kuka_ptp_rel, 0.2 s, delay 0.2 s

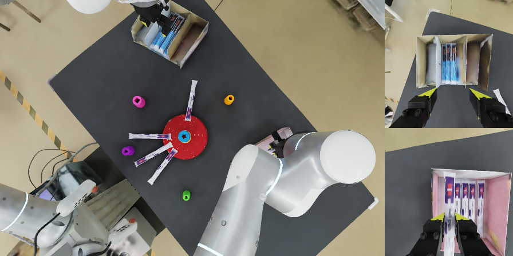R joints 35 -67 -40 68 -7 25 28, 801 -219 77, 0 0 -100, -16 -99 0, 16. L joints -17 -50 33 62 22 19 -21, 745 349 153, 0 0 -100, 33 -94 0, 59. Camera 601 -7 845, 3 4 -100, 77 -64 0

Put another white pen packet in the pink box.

R: PTP_REL {A1 -1.08, A2 -1.16, A3 0.09, A4 0.40, A5 0.13, A6 1.89, A7 -0.04}
R: GRIP(0.0)
L: GRIP(60.1)
